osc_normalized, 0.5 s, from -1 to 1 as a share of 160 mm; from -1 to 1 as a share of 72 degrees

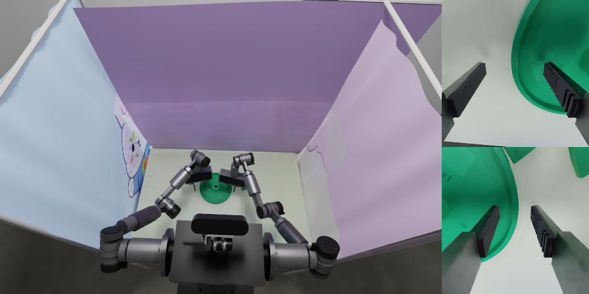R 418 -70 40, -12 2 -99, -22 -98 1, 30. L 418 119 42, -22 -6 -97, 24 -97 0, 56. Camera -113 4 1416, 52 0 -86, 3 -100 2

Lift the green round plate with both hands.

[0.001, 0.000, -0.101, -0.001, -0.002, 0.003, 0.56, -0.002, -0.004, -0.111, -0.002, -0.006, -0.001, 0.55]
